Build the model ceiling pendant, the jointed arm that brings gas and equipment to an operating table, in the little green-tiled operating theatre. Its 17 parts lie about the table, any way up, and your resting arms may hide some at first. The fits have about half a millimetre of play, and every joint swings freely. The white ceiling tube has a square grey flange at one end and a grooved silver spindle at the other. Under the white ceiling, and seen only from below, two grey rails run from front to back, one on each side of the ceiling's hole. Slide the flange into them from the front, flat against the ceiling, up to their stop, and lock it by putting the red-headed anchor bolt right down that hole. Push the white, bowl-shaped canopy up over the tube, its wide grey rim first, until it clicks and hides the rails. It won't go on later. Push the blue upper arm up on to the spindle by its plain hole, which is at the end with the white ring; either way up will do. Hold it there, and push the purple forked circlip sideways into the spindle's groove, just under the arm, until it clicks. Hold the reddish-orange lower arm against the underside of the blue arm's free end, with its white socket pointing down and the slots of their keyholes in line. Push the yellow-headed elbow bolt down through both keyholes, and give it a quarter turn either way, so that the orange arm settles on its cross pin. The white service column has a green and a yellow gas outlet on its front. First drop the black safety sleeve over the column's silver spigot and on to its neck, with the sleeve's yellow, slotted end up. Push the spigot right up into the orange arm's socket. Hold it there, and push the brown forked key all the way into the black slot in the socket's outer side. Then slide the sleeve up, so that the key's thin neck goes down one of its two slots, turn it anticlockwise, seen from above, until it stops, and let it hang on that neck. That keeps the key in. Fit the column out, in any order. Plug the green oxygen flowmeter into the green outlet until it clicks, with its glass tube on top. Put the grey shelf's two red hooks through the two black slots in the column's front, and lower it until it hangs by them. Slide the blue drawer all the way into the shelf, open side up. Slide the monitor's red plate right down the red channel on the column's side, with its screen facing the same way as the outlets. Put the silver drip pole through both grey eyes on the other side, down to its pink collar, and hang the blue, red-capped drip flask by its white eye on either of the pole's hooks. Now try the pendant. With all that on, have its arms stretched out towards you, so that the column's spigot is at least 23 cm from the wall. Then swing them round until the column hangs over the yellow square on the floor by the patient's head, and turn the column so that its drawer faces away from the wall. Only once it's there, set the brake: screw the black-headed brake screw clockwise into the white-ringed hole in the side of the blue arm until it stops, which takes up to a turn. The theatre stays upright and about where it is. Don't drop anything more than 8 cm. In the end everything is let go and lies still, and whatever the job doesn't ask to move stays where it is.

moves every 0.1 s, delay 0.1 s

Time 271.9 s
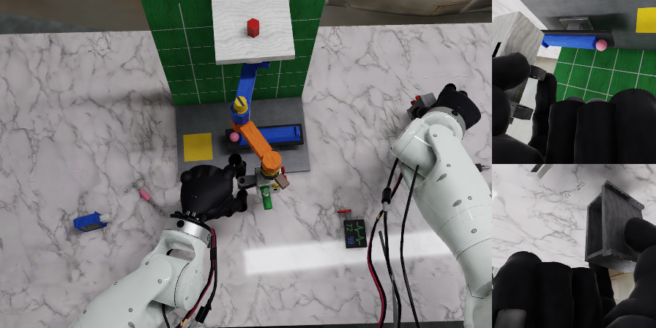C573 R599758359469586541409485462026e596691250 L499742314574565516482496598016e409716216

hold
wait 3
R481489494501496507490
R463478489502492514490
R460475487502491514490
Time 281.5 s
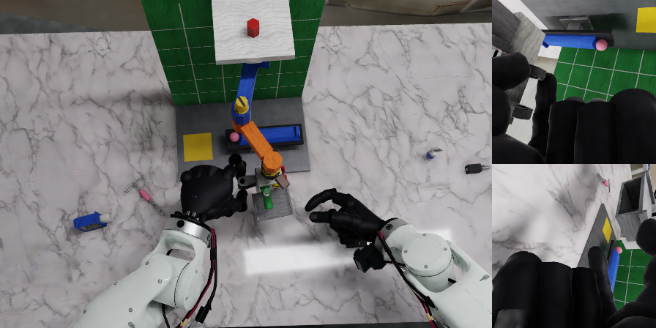C573 R535753301401490505505416446043e613686216 L499742314574565516482496598016e409716216

R510505500515489496500
R509505499514488496500
R509505499513487496500
R510504500513487495500
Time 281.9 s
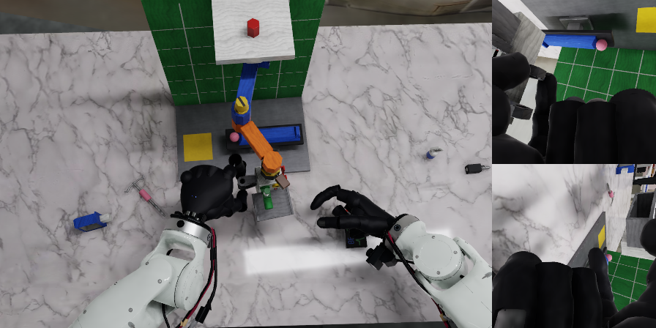C573 R538754300401496486512429431045e613686217 L499742314574565516482496598016e409716216

R509504501513487494500
R508504501513487494500
R508503501513487494500
R509504500512487493505
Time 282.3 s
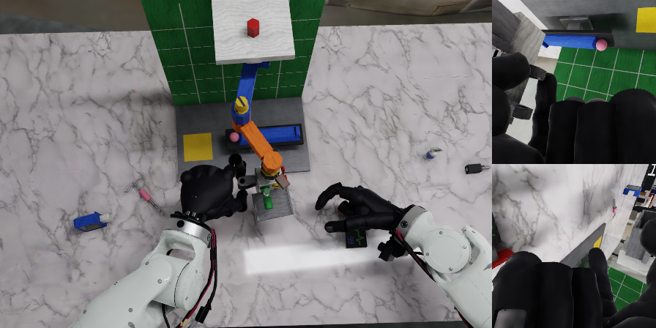C573 R542756300406509468521442422045e612688220 L499742314574565516482496598016e409716216

R508503500512487492505
R507503501512487492500
R507503501512487492500
R507503501512487492500
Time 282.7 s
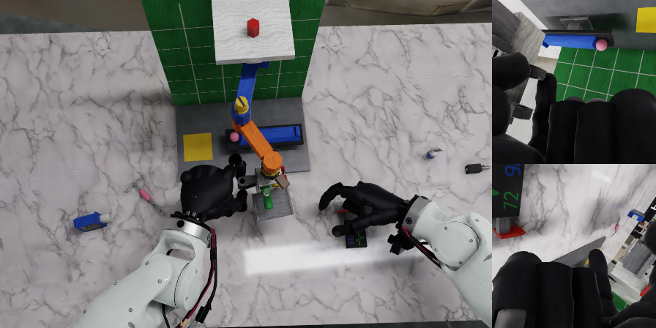C573 R545757299416527453531453417049e611688223 L499742314574565516482496598016e409716216

R507502501512488492500
R506502501512488491500
R506502500512488490500
R506501501513488491505
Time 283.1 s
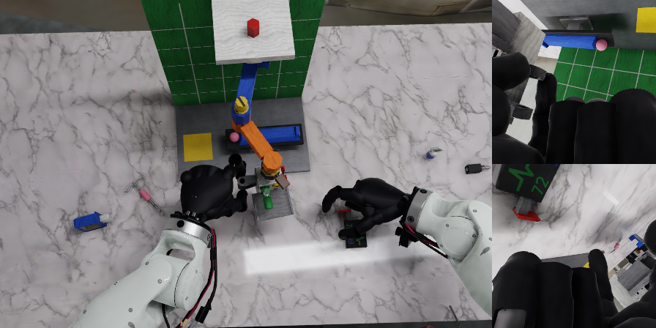C573 R548759299430546445541463417049e611688225 L499742314574565516482496598016e409716216

R506501501513488491505
R506501501513489491500
R505500500514489491500
R505500500514489492500
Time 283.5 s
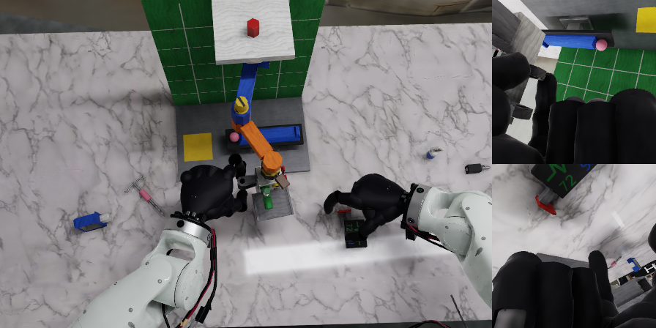C573 R550760299447565446551473418052e611686225 L499742314574565516482496598016e409716216

R504501499514489492500
R504502499514490492500
R504501499514489493500
R504502499514489493500
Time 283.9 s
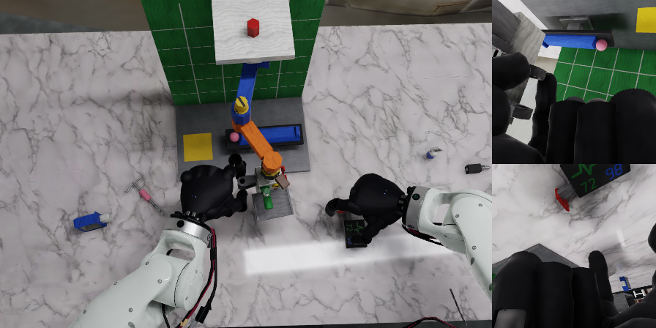C573 R552761299463581454561484423053e613684224 L499742314574565516482496598016e409716216

R504502499515489494500e505490500
R504502499515489494500e505490500
R505503498514488494500
R503502499514488495500
